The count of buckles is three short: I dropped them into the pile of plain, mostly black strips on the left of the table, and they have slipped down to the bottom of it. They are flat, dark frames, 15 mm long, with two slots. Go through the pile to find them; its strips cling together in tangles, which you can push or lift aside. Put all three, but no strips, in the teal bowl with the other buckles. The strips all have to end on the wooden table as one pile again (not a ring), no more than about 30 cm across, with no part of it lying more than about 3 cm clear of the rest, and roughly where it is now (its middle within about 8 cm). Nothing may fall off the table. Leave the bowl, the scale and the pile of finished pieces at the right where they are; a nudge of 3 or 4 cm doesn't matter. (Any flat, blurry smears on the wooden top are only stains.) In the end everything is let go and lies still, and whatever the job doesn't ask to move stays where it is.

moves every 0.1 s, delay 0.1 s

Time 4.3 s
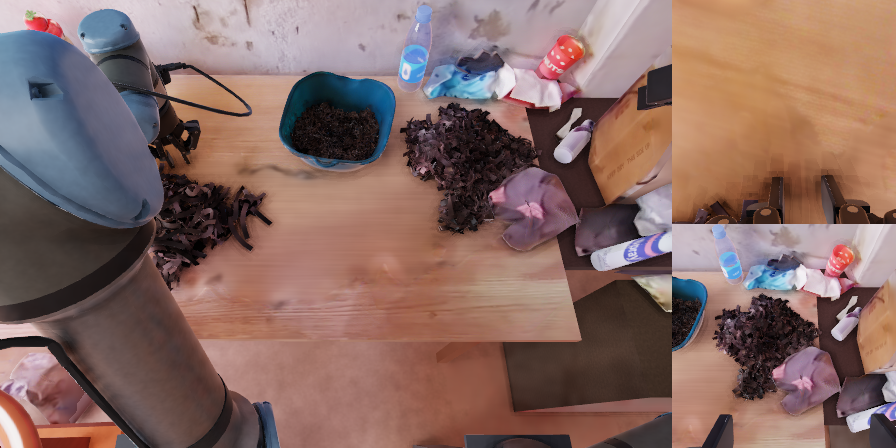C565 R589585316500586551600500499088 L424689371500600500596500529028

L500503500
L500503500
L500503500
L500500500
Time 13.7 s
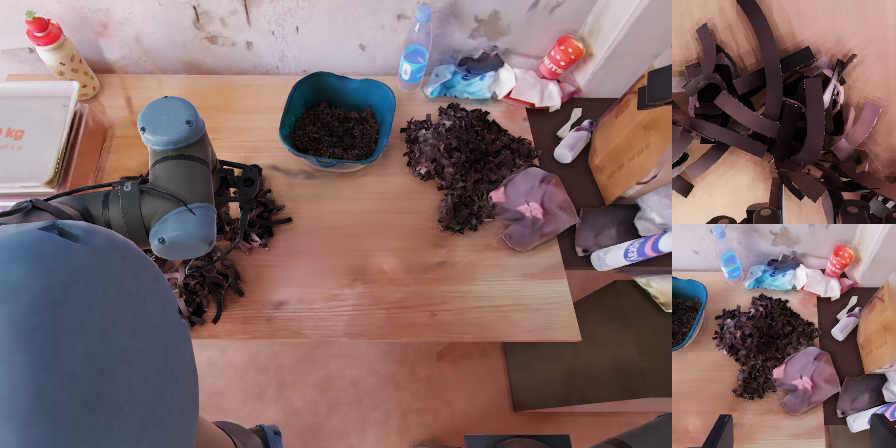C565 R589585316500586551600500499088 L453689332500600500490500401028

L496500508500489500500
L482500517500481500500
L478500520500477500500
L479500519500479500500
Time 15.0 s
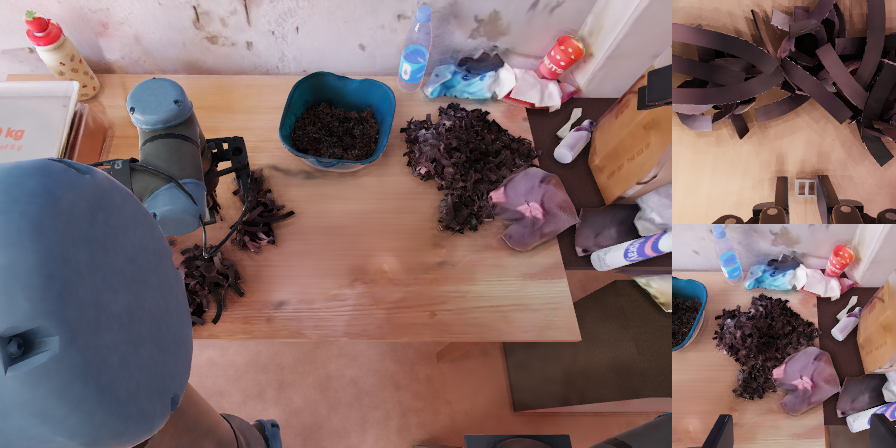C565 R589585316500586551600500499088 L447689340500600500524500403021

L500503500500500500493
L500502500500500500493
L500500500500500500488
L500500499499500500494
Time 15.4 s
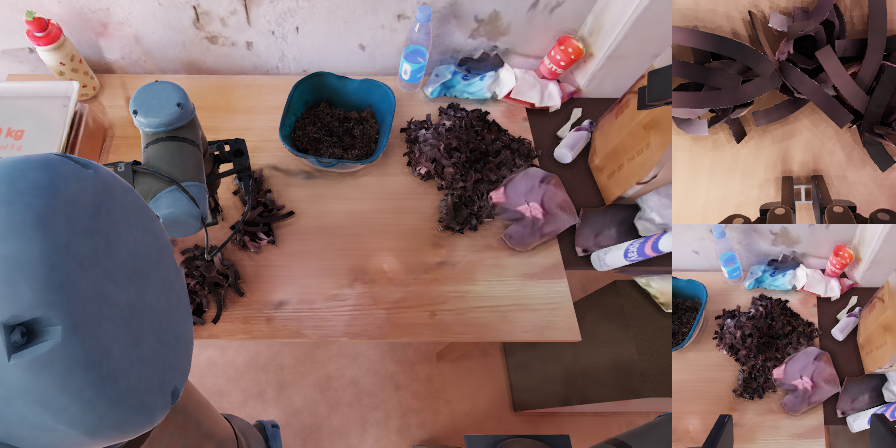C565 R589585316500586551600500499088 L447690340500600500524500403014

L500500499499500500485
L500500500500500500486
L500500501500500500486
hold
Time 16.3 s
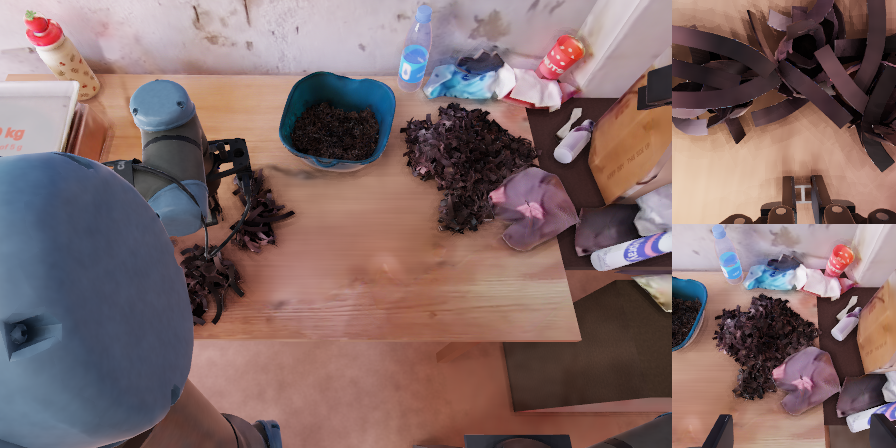C565 R589585316500586551600500499088 L447690339500600499524500403014

L508459507
L516445514
L532443529
L542452537
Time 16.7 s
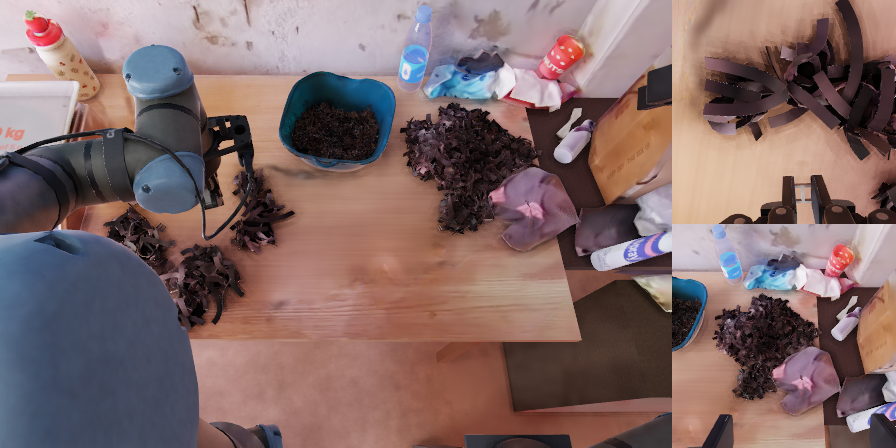C565 R589585316500586551600500499088 L451675343500600499524499403014

L551462544501499500490
L552466544500497500490
L555478547500494500490
L557486549500491500490
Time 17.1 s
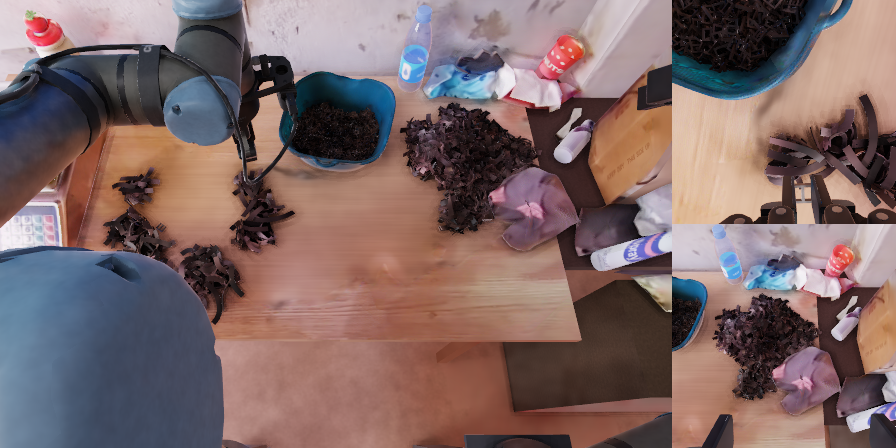C565 R589585316500586551600500499088 L469661358500600500526500404014

L559496549500488500490
L559498549500487500490
L556505547500488500490
L553510545500489500490
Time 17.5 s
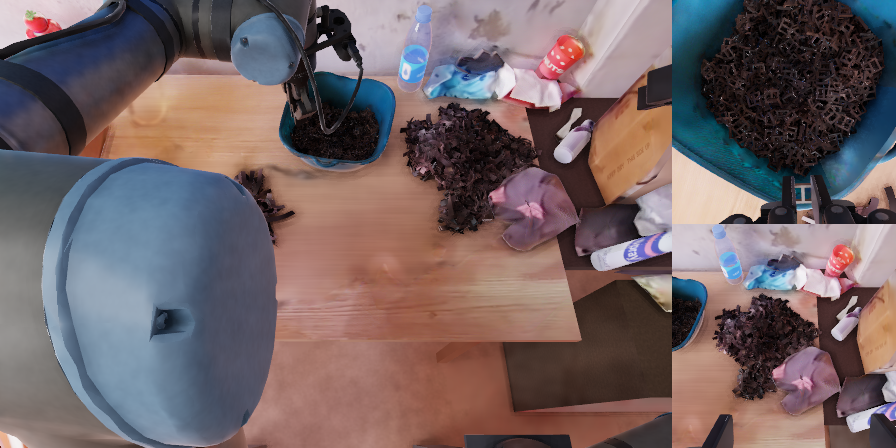C565 R589585316500586551600500499088 L491659375500600500540500408014

L536527531500492500490
L522541519500495500490
L507543505
L503534502
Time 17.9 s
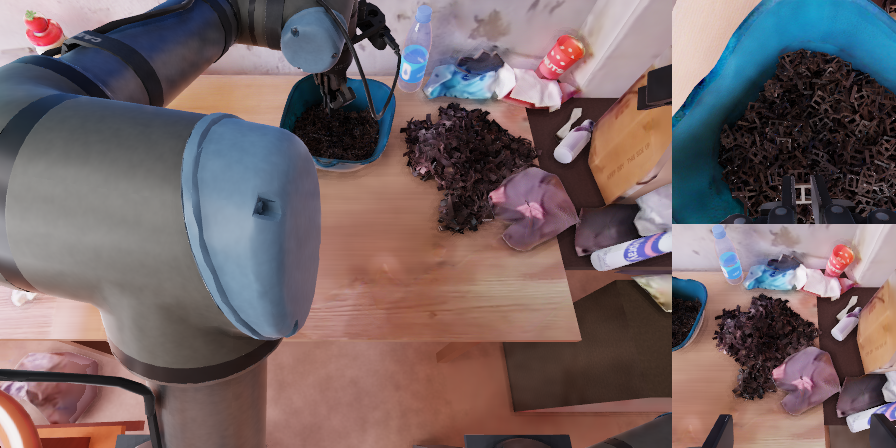C565 R589585316500586551600500499088 L503669386500600500548500412014

L500520499
L500512500
L500504500499500500514
L500502500499500500514
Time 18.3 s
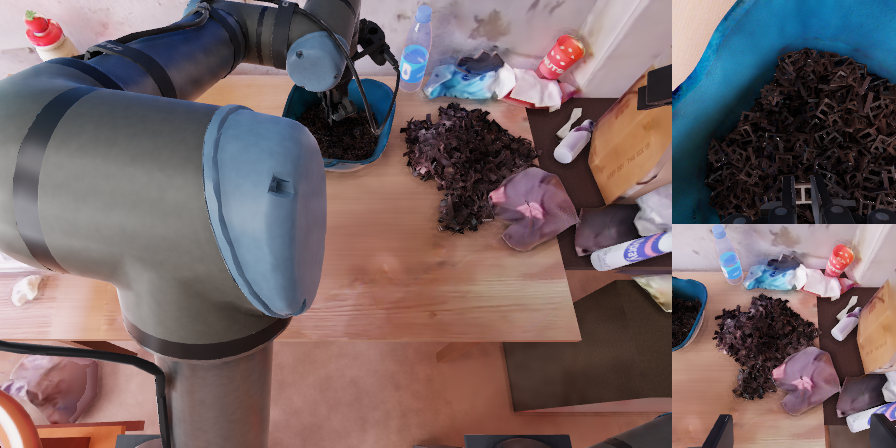C565 R589585316500586551600500499088 L504676386500600500549500413014

L500501500500500500514
L500501500500500500508
hold
hold
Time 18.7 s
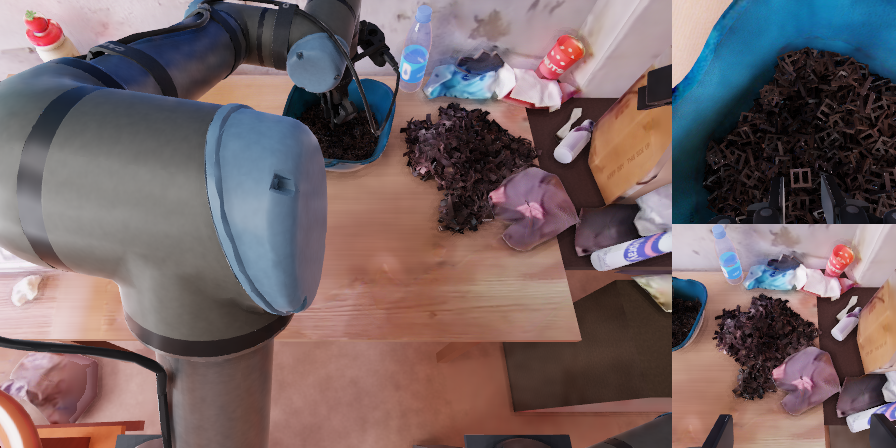C565 R589585316500586551600500499088 L504677386500600500549500413027

hold
hold
L500491500
L500481500
L497460497
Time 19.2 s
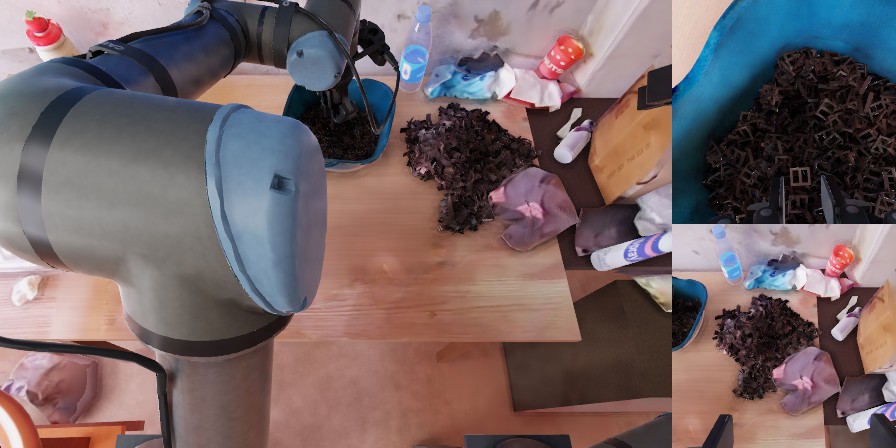C565 R589585316500586551600500499088 L504676386500600499549500413027

L494445495
L476452482
L461469471
L446489458
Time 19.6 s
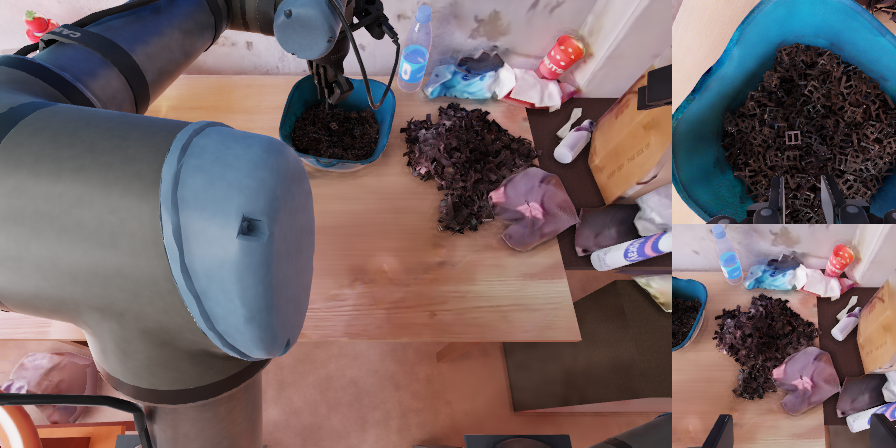C565 R589585316500586551600500499088 L499660382500600499548500413027

L443494456
L440500453500501500500
L440501454501503500500
L441507454501507500500
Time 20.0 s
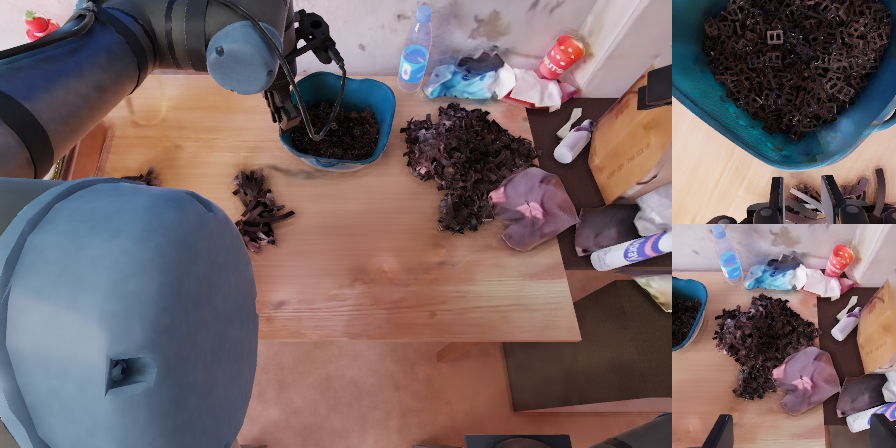C565 R589585316500586551600500499088 L478658366500600499548500412027

L441511454500511500500
L442517455500516500500
L443521456500520500500
L445526457500524500500
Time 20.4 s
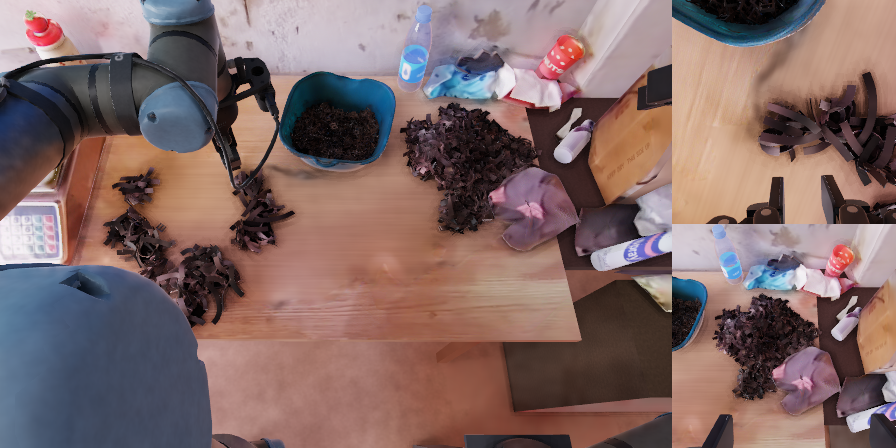C565 R589585316500586551600500499088 L456663350500600500534500406027

L445528457500526500500
L454534463500522500500
L462538470500518500500
L480543482500510500500
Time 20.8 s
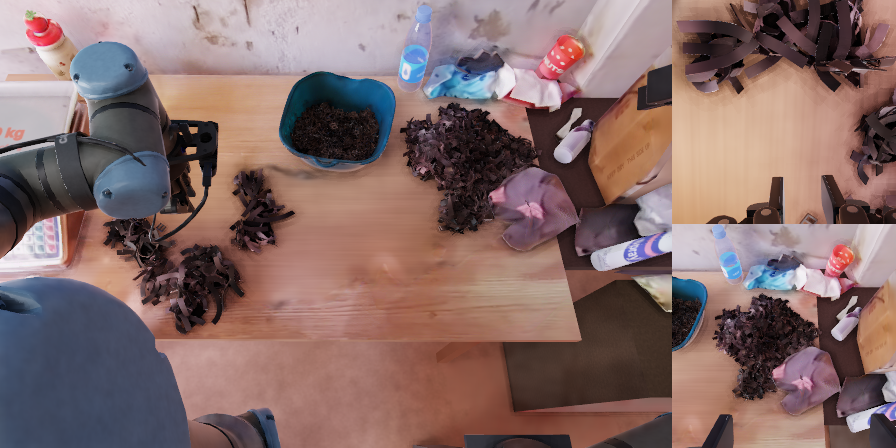C565 R589585316500586551600500499088 L437674336500600500505500400027

L491545489500505500500
L499532482
L497516469
L503503464
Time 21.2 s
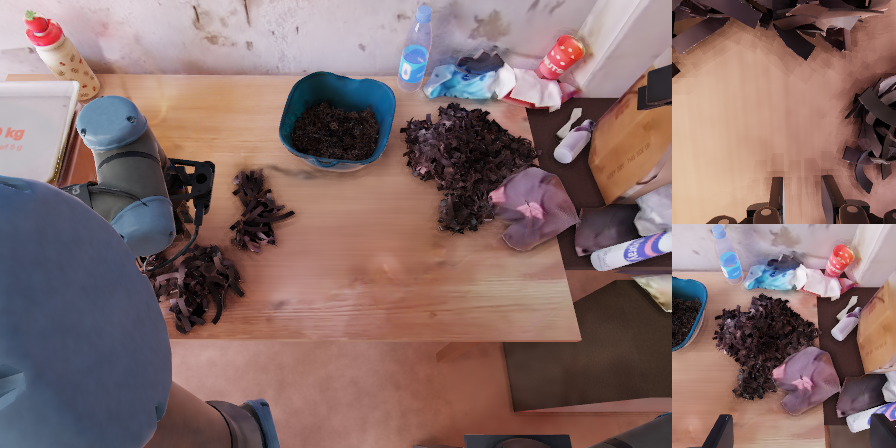C565 R589585316500586551600500499088 L433688330500600500498500400027

L511500469
L526500483
L535499493
L535500501
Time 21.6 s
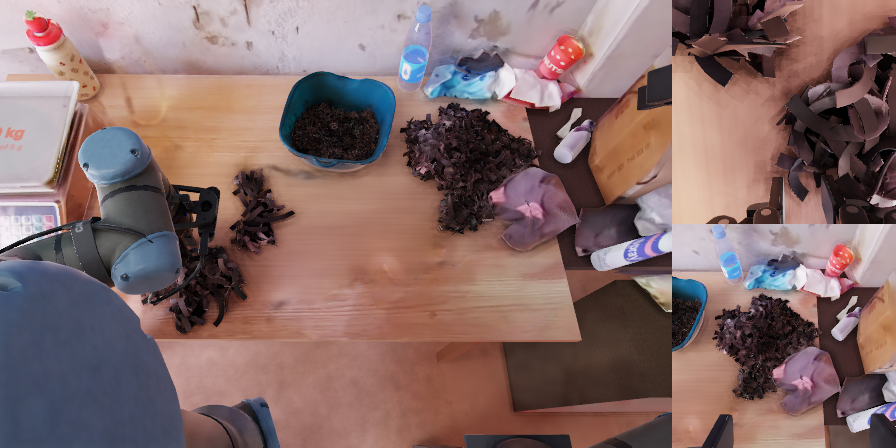C565 R589585316500586551600500499088 L438688320500600500498500400027

L528500500
L508500500
L492499500
L472499500
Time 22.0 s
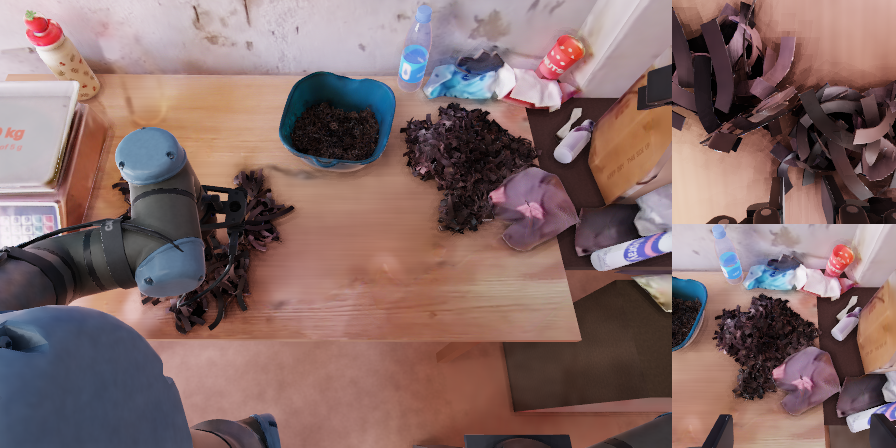C565 R589585316500586551600500499088 L446689320500600500498500400027

L465499500
L460500499
L460500500
L459500500
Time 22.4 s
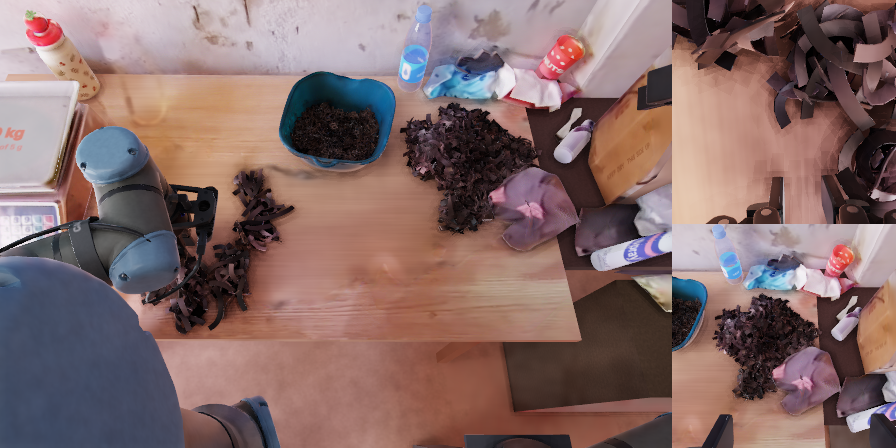C565 R589585316500586551600500499088 L434688320500600500498500400027

L459500500
L467499500
L475499500
L488500507500508500500
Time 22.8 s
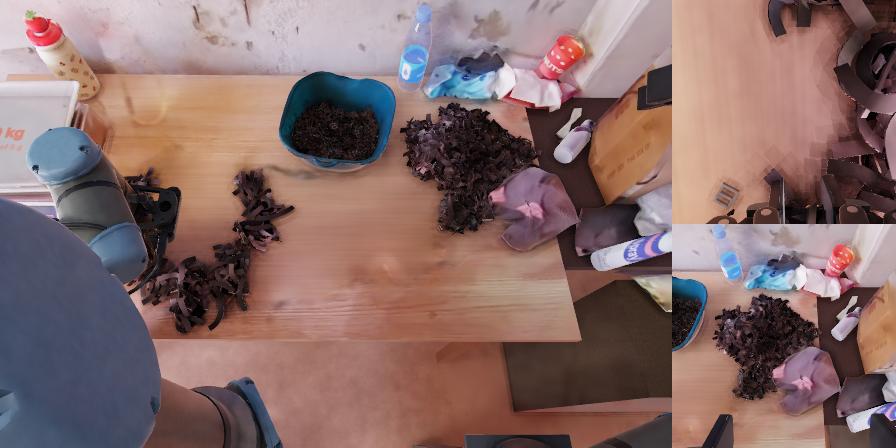C565 R589585316500586551600500499088 L420688320500600500498500400027

L496500514500516499500
L503500524500528499500
L504499528500533500500
L504500527500532500500
